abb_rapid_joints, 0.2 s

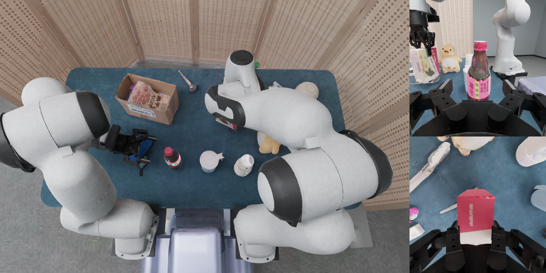R joints 10 -2 5 -143 0 140 87, 449 -130 173, -1 -1 -100, -89 46 0, 42. L joints -6 17 35 -151 -53 79 130, 255 180 170, -17 -98 -11, -99 17 0, 85. Camera -15 -27 1081, 35 0 -94, 3 -100 1
T_ROB_R: MoveAbsJ [10.3,-2.4,4.6,-142.5,0.0,139.6,87.0], vmax, fine, tool0;
T_ROB_R: g_MoveTo 41.6;
T_ROB_L: MoveAbsJ [-5.7,17.4,35.4,-151.0,-52.9,79.4,129.5], vmax, fine, tool0;
T_ROB_L: g_MoveTo 84.8;

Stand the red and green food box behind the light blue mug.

T_ROB_R: MoveAbsJ [12.2,-3.6,6.7,-144.3,0.7,140.5,90.6], vmax, fine, tool0;
T_ROB_R: g_MoveTo 1.6;
T_ROB_L: g_MoveTo 84.7;
